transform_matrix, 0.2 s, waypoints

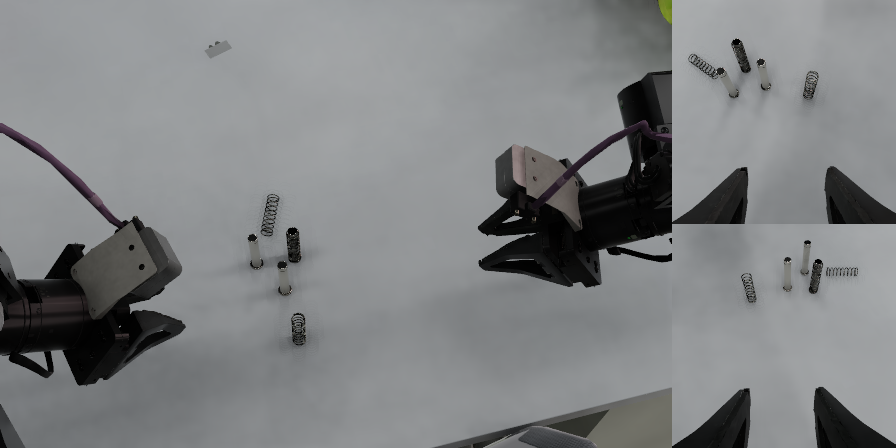R 356 -135 142, 26 77 -58, 95 -32 -2, 33. L 365 181 143, 21 -70 -68, -96 -28 -1, 40. Camera 10 106 815, 51 -13 -85, -24 -97 0
right matrix: 0.199 0.946 0.257 0.356 0.542 -0.325 0.775 -0.135 0.816 -0.015 -0.578 0.142; gripper: 0.033
left matrix: 0.184 -0.961 0.209 0.365 -0.656 -0.278 -0.701 0.181 0.731 -0.008 -0.682 0.143; gripper: 0.040

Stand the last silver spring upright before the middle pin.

right matrix: 0.196 0.946 0.258 0.356 0.543 -0.324 0.775 -0.135 0.817 -0.012 -0.577 0.142; gripper: 0.034
left matrix: 0.184 -0.963 0.196 0.365 -0.635 -0.269 -0.724 0.181 0.750 0.009 -0.661 0.145
